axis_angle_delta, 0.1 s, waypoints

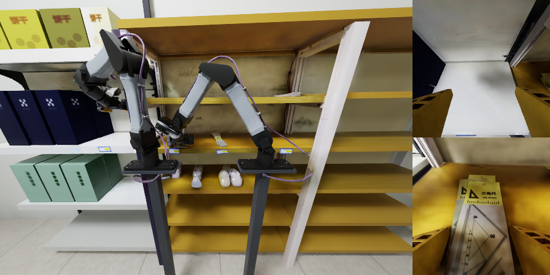R 245 157 13, 83 6 -56, 9 -100 2, 92. L 272 511 209, 83 0 -56, 1 -100 1, 93. Camera -445 -4 264, 95 2 -31, 1 -100 -2

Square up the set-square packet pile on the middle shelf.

right position: 0.0 -0.1 -0.3; rotation: -0.44 0.90 0.06 0.8; gripper: 9.3
left position: 0.0 0.0 0.0; gripper: 9.3
